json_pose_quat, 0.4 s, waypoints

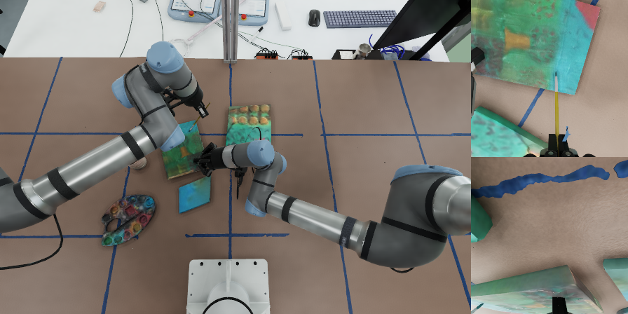R 465 123 34, 14 74 -66, -98 18 0, 0. L 637 96 110, 11 -19 -98, 87 49 0, 5. Camera 194 -4 829, 34 -2 -94, -1 -100 2
{"right": {"position": [0.465, 0.123, 0.034], "rotation": [0.317, -0.582, 0.701, 0.262], "gripper": 0.000}, "left": {"position": [0.637, 0.096, 0.110], "rotation": [0.097, 0.500, 0.859, -0.055], "gripper": 0.005}}

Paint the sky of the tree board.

{"right": {"position": [0.464, 0.121, 0.031], "rotation": [0.312, -0.584, 0.703, 0.260]}, "left": {"position": [0.646, 0.067, 0.109], "gripper": 0.000}}
